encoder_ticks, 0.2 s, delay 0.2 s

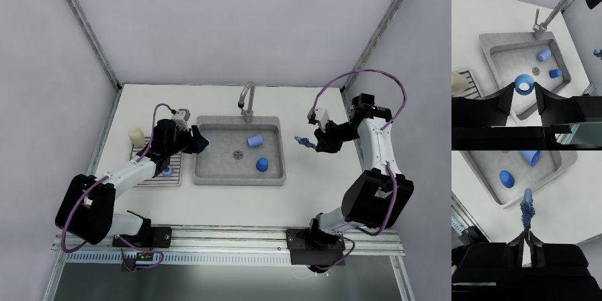R joints -15 86 77 -72 -34 -73, 285 -313 183, 27 50 -82, 87 -49 -1, 11. L joints -22 76 36 14 15 -22, 330 110 141, 70 -57 -43, -38 -81 45, 47. Camera -169 15 931, 50 0 -86, 1 -100 1
1876,3022,2923,1224,1660,1213,11,1796,2913,2457,2209,2220,1795,47

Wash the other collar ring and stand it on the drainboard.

1876,3022,2923,1224,1660,1214,0,1924,2914,2525,1910,2076,2041,2
